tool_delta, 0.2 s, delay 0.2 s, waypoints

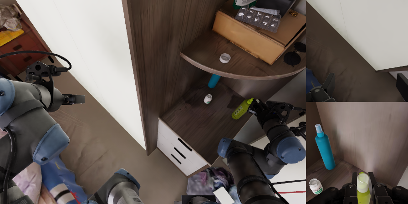R 474 740 384, 12 50 85, 99 1 -15, 18. L -300 570 305, 2 89 46, 100 -2 1, 88. Camera 985, 0 89 46, 100 0 0

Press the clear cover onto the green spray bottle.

R514500533500500500482
